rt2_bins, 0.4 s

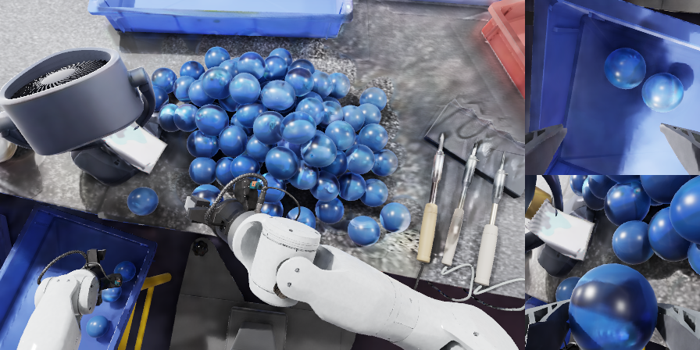R 327 127 122, 38 58 -72, 9 -80 -60, 65. L 158 455 -218, 15 22 -96, -98 -11 -18, 78. Camera 212 5 765, 28 4 -96, 14 -99 0

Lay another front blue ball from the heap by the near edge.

0 122 172 100 111 111 152 106 128 128 128 128 128 128 1
